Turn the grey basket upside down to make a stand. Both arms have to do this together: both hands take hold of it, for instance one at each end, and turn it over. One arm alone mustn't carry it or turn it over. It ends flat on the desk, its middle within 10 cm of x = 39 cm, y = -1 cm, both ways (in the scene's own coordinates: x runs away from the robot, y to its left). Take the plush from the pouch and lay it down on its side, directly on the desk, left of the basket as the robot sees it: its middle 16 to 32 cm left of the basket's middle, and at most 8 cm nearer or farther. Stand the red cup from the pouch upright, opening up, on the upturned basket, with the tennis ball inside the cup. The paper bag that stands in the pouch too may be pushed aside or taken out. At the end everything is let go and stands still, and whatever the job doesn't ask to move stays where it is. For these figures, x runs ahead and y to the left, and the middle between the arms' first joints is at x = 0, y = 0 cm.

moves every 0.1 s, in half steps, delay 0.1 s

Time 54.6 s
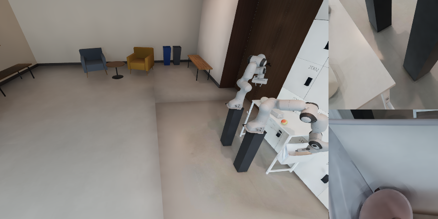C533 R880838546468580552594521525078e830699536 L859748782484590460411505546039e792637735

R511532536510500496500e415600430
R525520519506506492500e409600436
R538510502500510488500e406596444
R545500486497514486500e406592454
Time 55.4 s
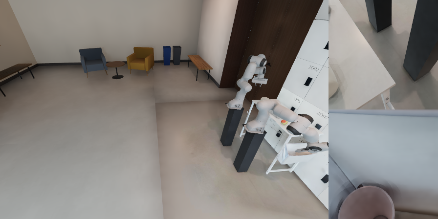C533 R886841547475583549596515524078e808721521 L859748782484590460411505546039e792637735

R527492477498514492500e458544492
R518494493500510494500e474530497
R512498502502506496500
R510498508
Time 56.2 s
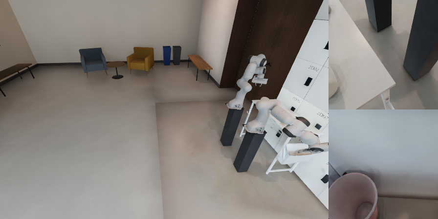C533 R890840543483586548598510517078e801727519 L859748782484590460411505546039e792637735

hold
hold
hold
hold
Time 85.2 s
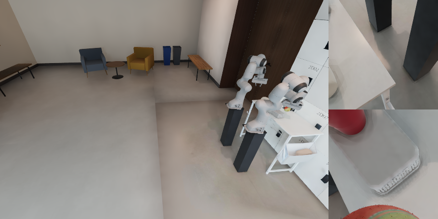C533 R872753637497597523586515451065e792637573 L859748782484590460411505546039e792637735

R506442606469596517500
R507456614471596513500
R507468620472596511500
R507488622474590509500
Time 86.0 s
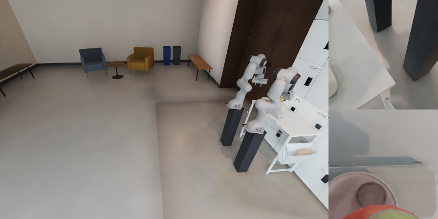C533 R873740670503600504516504401065e792634599 L859748782484590460411505546039e792637735

R500526538490514506500
R499516520494506506500
R496510510498504508500
R492506508498502508500
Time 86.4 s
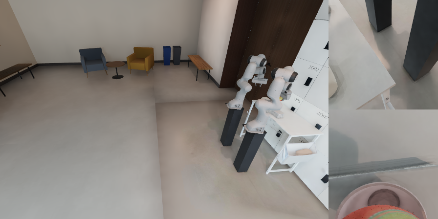C533 R874743676504600500509500400065e793635608 L859748782484590460411505546039e792637735

R492506508498502508500
R492506506498500506500
R496506506
R496506504
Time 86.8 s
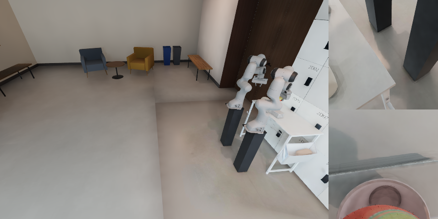C533 R874744676501600500507500400065e793635609 L859748782484590460411505546039e792637735

R498504502
hold
hold
hold
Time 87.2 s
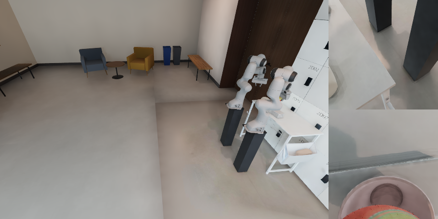C533 R873745677500600499507499400065e793635610 L859748782484590460411505546039e792637735

hold
hold
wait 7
R500522498
R502544494
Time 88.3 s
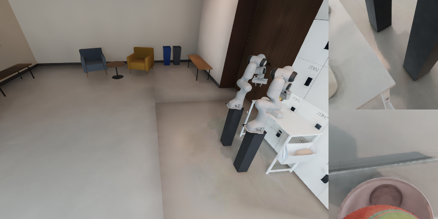C533 R873745677500600499508499400065e794635611 L859748782484590460411505546039e792637735

R502560494
R504570494
R504562496
R504552500
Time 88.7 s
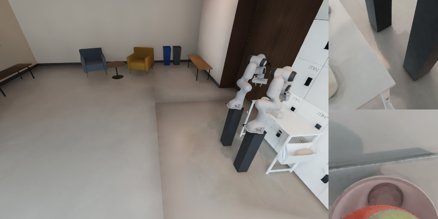C533 R873750676499600500508500400065e794636614 L859748782484590460411505546039e792637735

R504536502
R504526502
R504518502500500496514
R502514502500500496510
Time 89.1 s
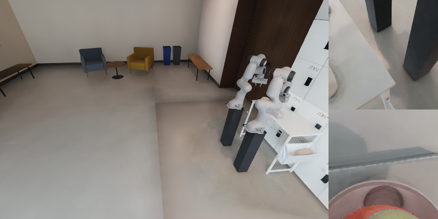C533 R873754676499600499508499400066e795637617 L859748782484590460411505546039e792637735

R502512502502500496507
R502512502
R502512502
R502512500
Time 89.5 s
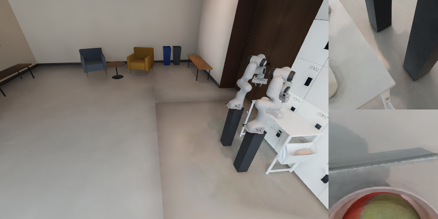C533 R873755676499600500508500400072e795637618 L859748782484590460411505546039e792637735

R500510500
R500506500
R500490500
R500476500
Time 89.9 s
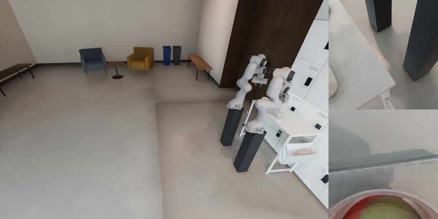C533 R873756676500600500508500400072e795637618 L859748782484590460411505546039e792637735

R505440484
R507404470
R517380427
R523368389
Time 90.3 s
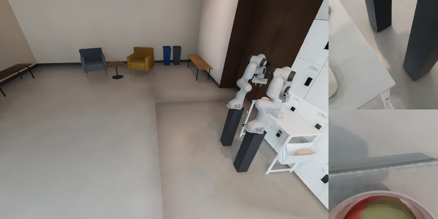C533 R875751675501600500509500400072e795636614 L859748782484590460411505546039e792637735

R526382363
R522402355
R509430370
R500452390
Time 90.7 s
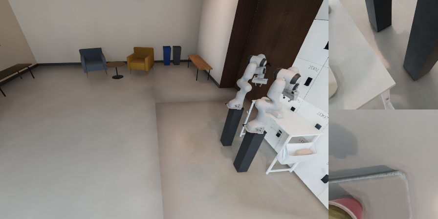C533 R881737660502600500508500400072e792634598 L859748782484590460411505546039e792637735

R493472430
R490486460
R489494480
R489498486494498502500
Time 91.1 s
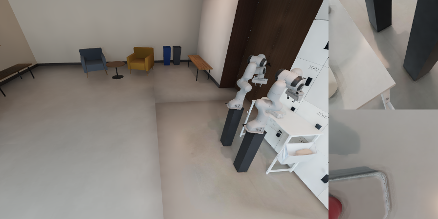C533 R882731649501600502507502400072e789633587 L859748782484590460411505546039e792637735

R491496486494498502500e503504478
R493496486494498502500
R492494490
R494494494
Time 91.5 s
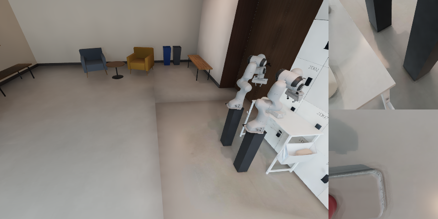C533 R881732647501600500509500400072e789634586 L859748782484590460411505546039e792637735

R496494498
R498496500
hold
hold
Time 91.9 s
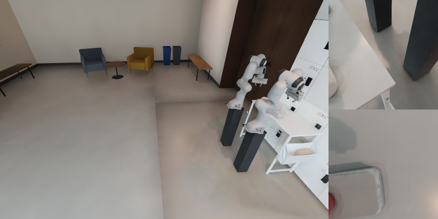C533 R881731647500600500508500400072e789634584 L859748782484590460411505546039e792637735

hold
hold
hold
hold
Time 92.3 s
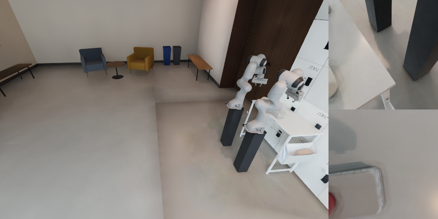C533 R881731647500600500508500400072e789634584 L859748782484590460411505546039e792637735

hold
hold
hold
hold
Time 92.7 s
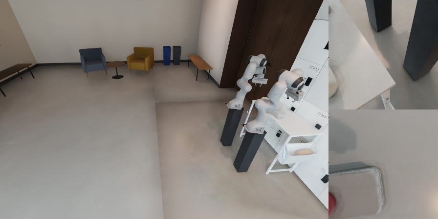C533 R881731647500600500508500400072e789634584 L859748782484590460411505546039e792637735

hold
hold
hold
hold
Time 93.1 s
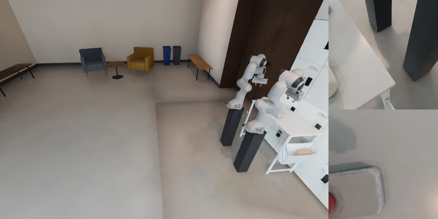C533 R881731647500600500508500400072e789634584 L859748782484590460411505546039e792637735

done
